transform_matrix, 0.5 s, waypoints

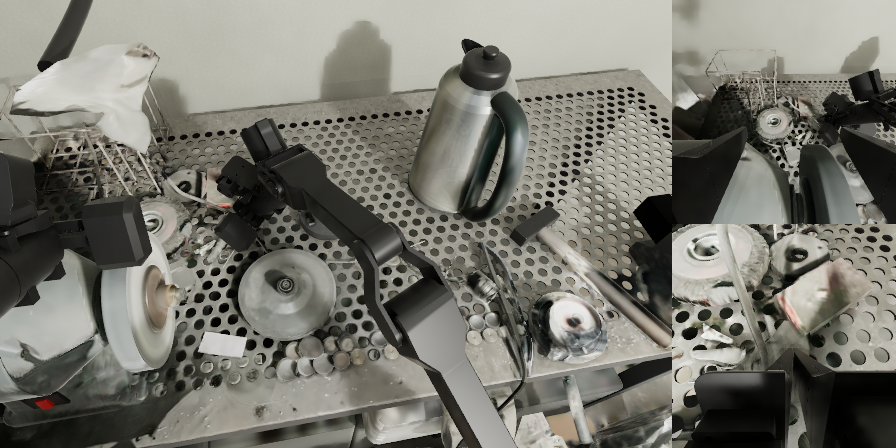R 553 85 33, 37 52 -77, 82 -58 0, 0. L 359 219 314, 83 -3 -56, -3 -100 1, 86. Camera 65 -5 666, 56 -10 -82, -17 -99 1
right matrix: 0.447 0.816 0.366 0.553 0.630 -0.578 0.518 0.085 0.635 -0.001 -0.773 0.033; gripper: 0.000
left matrix: 0.560 -0.029 0.828 0.359 -0.005 -0.999 -0.032 0.219 0.829 0.014 -0.560 0.314; gripper: 0.086

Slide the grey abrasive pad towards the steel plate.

right matrix: 0.442 0.816 0.372 0.555 0.618 -0.578 0.533 0.089 0.650 -0.006 -0.760 0.025; gripper: 0.002
left matrix: 0.559 -0.029 0.829 0.359 -0.005 -0.999 -0.032 0.219 0.829 0.014 -0.559 0.314
